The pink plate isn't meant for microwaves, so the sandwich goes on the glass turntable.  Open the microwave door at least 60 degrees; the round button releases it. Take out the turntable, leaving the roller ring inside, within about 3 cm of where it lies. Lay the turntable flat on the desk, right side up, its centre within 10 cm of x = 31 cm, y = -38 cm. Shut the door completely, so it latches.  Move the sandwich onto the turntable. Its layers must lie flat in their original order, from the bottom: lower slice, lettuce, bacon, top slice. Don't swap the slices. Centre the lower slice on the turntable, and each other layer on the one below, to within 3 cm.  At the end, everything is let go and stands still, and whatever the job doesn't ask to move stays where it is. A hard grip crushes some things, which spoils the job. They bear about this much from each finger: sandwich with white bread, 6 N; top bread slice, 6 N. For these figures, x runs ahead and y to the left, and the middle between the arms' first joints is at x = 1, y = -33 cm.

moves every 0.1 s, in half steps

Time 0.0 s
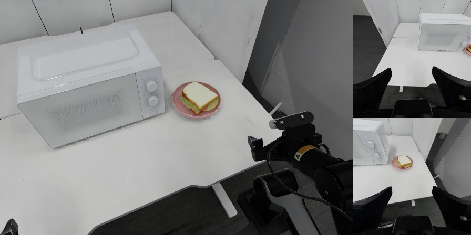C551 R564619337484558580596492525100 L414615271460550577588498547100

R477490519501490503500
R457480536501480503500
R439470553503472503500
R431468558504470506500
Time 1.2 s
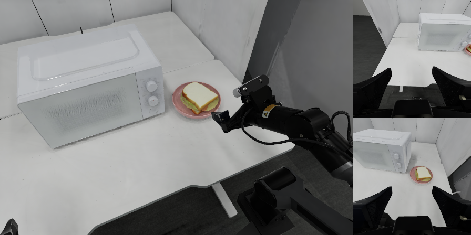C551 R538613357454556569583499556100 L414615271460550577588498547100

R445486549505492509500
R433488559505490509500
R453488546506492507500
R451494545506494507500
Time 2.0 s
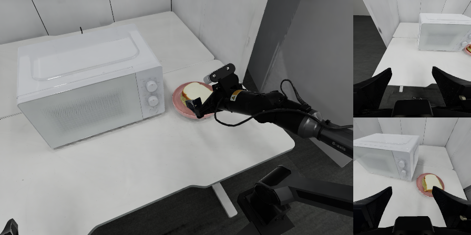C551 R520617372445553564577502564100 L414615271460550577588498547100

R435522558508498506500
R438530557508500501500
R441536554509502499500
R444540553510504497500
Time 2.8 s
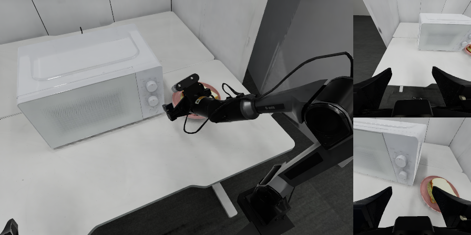C551 R503636384449554567578496563100 L414615271460550577588498547100

R471566534515508485500
R474568531516508483500
R474566541515508485500
R473562550513506488500
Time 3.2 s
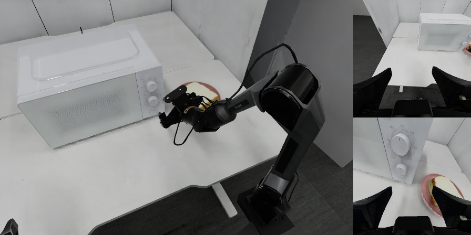C551 R498651389457555572579483560100 L414615271460550577588498547100

R477546547512504492500
R474538554509502495500
R470530561507502499500
R472526562
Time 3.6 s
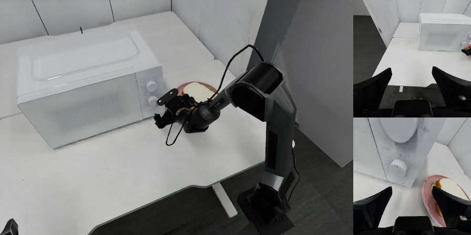C551 R493659396460555573578478559100 L414615271460550577588498547100

R484514545
R488508540
R486504540
R486504540
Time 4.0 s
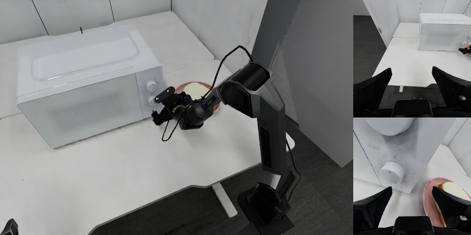C551 R490661402460554574578478558100 L414615271460550577588498547100

R488504534
R495504524
R495502522
R495500524
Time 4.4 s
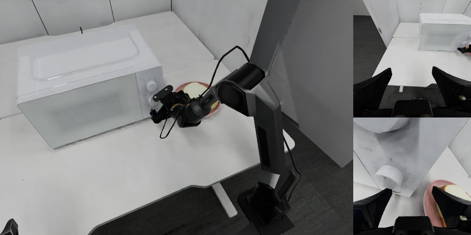C551 R489662404460554574578478558100 L414615271460550577588498547100

R495498528
R494494530
R493492532
R497488529
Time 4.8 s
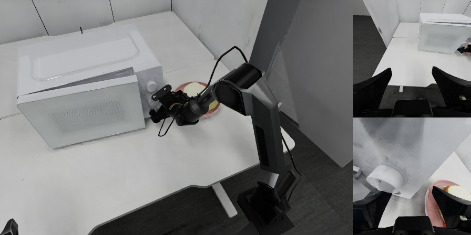C551 R488664406460556573578478559100 L414615271460550577588498547100

R498486525506502502500
R500484522507502505500
R500482522507502505500
R500482522507502505500
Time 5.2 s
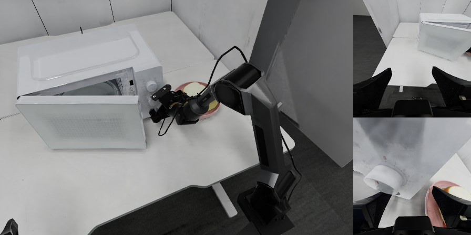C551 R488665406460556572577478560100 L414615271460550577588498547100

R500482522507504505500
R501484520505504504500
R500482515505504504500
R500482515505504504500
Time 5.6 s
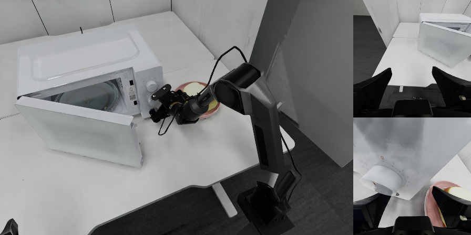C551 R488665407460556572577477560100 L414615271460550577588498547100

R499484513505504504500
R499484513505502504500
R500484511505502504500
R511478485504504506460
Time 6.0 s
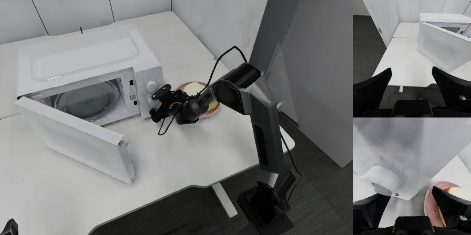C551 R488665407460556573577477560093 L414615271460550577588498547100

R524474458504504506460
R524456432498506514460
R521438422492508525460
R506440427484512533468
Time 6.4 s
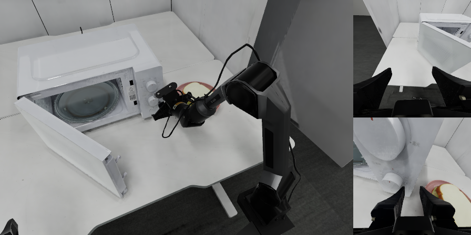C551 R491654401458549576582486555031 L414615271460550577588498547100

R490476418474508532486
R477504419468506530500
R471518423466506529500
R467522428464506529500
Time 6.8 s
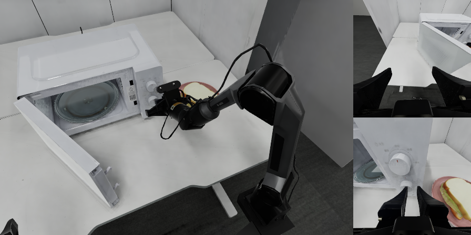C551 R487647394452546575587511548023 L414615271460550577588498547100

R465524432464506531500
R463526437464506531500
R459524442466508531500
R453524446466508531500
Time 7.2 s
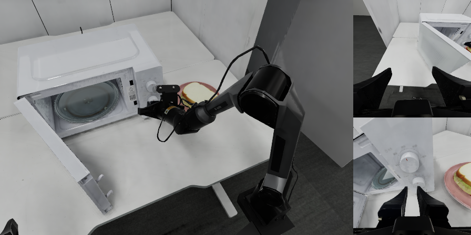C551 R482647389448546572585535540023 L414615271460550577588498547100

R451528450466508529500
R450534454466508529500
R449538455469510528500
R448538459469510528500
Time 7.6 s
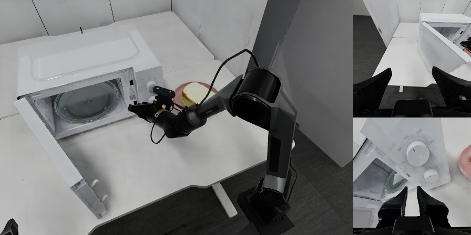C551 R473647385443543570576561524023 L414615271460550577588498547100

R448540464469510528500
R446542467469512528500
R444544468469512528500
R441548469468512526500
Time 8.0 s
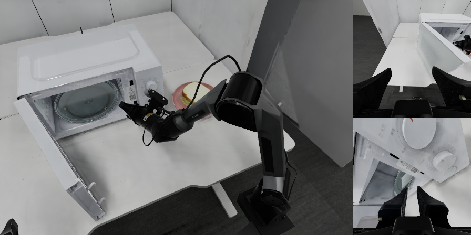C551 R463649383441541570562578506023 L414615271460550577588498547100

R442548472468512526500
R441550476468512526500
R442550478470510526500
R443550481470510525500
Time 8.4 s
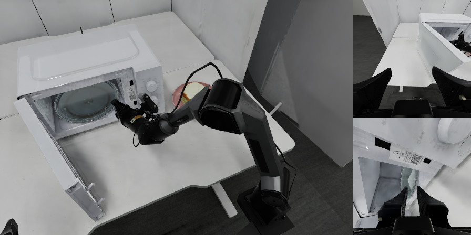C551 R454652383441539571546588490023 L414615271460550577588498547100

R449550483475508520500
R460546481479504513500
R469544485484500507500
R477542488487498501500
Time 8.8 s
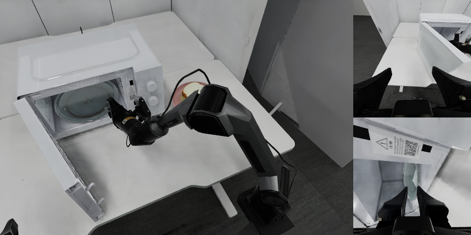C551 R446656385440536571530593478023 L414615271460550577588498547100

R480540490488498497500
R485540489489496495500
R487544488489494495500
R490546487490494494500
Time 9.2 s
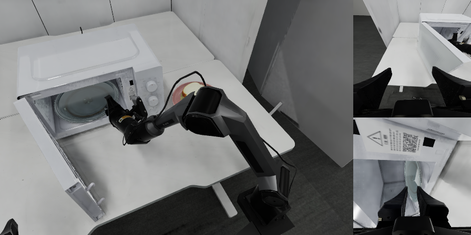C551 R444656387440535572525594475023 L414615271460550577588498547100

R487546488490494494500
R486542486490492494500
R490540483490492492500
R496540479492492488500
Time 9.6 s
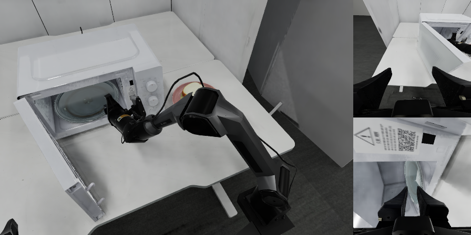C551 R442657389440535572522594473023 L414615271460550577588498547100

R499540476495490487500
R499540476495490487500
R500540474495490487500
R500540474495490487500
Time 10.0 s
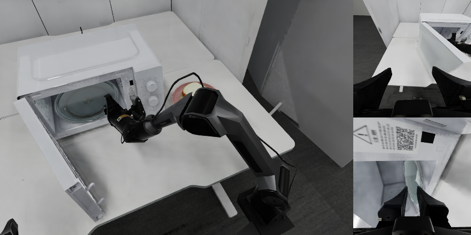C551 R442657388440535572522594472023 L414615271460550577588498547100

R501536477495492487500
R502528484497494490500
R502516490499496493500
R500506494
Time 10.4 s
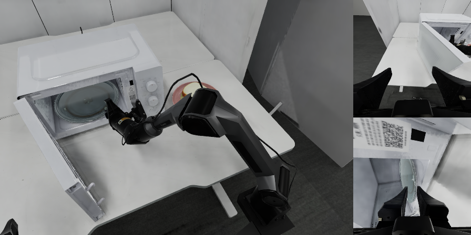C551 R442661387440540569527592471023 L414615271460550577588498547100

R498500495
R497498497
hold
hold
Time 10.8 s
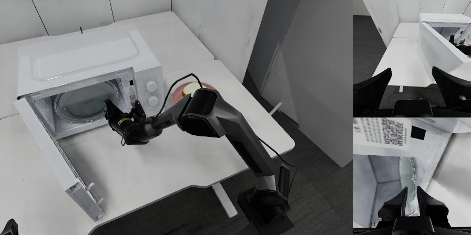C551 R442662386440540569528592472023 L414615271460550577588498547100

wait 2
R499502513
R496506524
R490508529
R487506531
R487504527
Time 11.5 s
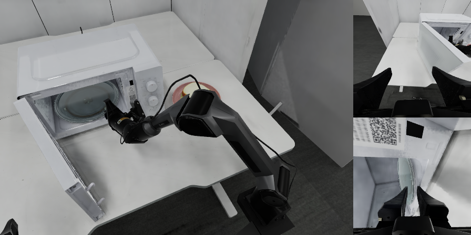C551 R441664388440541568528591470023 L414615271460550577588498547100

R488504523
R491504518
R493506517
R493506517
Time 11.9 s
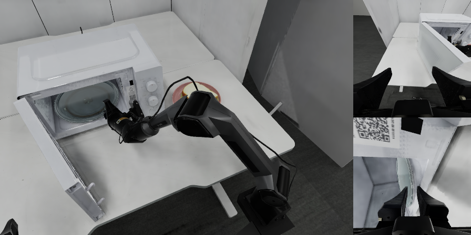C551 R439666390440541568529591470023 L414615271460550577588498547100

R493506517
R490502520
R489500521
R492500520
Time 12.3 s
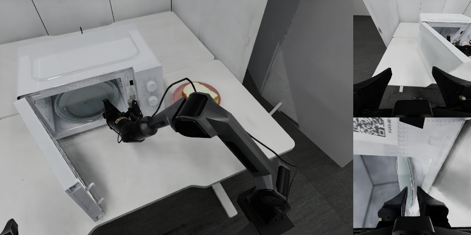C551 R438667391439540568528591471023 L414615271460550577588498547100

R492500520
R491500522
R493500523
R497500518
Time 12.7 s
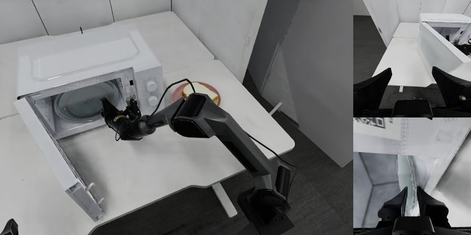C551 R436667393439540568529592472023 L414615271460550577588498547100

R501500513
R502500512
R502500512
R502500512
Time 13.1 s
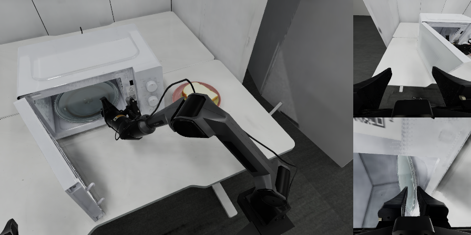C551 R436667393439540568529591471023 L414615271460550577588498547100

R503500510
R501500507
R501500503
hold
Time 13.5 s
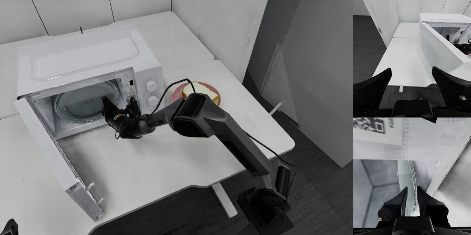C551 R436667394439540569528592471023 L414615271460550577588498547100

hold
R500500500500500500478
R500500500500500500478
R499494502501500503491
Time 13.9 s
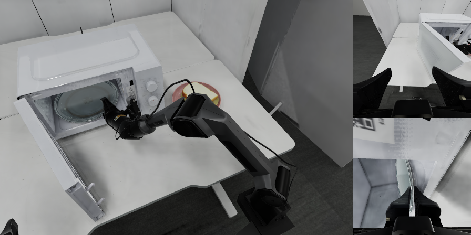C551 R436668394440541568529591471007 L414615271460550577588498547100

R501490503501500503494
R501490503501502503494
R500490500501500503494
R499480502508500506494
R499470502513500510494
R499456502519500512494
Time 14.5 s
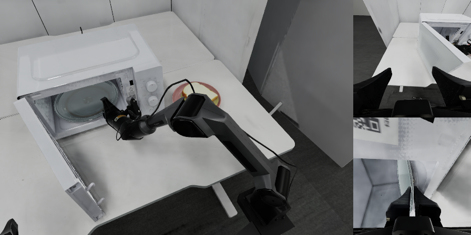C551 R436667394438538569529592474006 L414615271460550577588498547100

R499444502522500515495
R498430504518502514495
R498414506512502513495
R495418507510502513495
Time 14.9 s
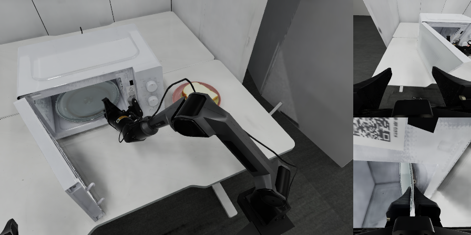C551 R437666394438536569529593478006 L414615271460550577588498547100

R493424508510504513495
R492428510512504513495
R492430510512504513495
R492430510511504515495
